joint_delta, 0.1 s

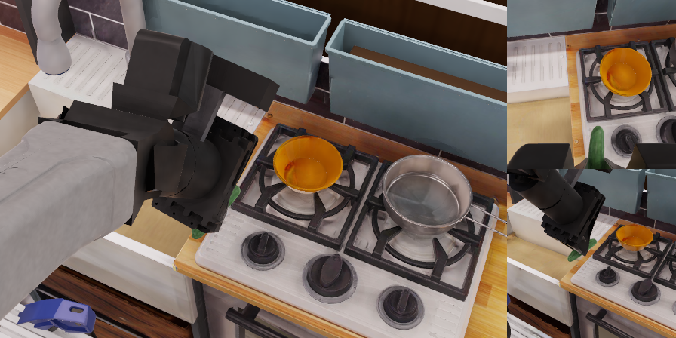R joints 8 66 35 -24 9 12, 260 20 64, 60 -8 -80, -12 -99 1, 15. Camera -44 -174 613, 54 26 -80, 43 -90 0

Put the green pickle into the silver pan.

R454523521514498486485
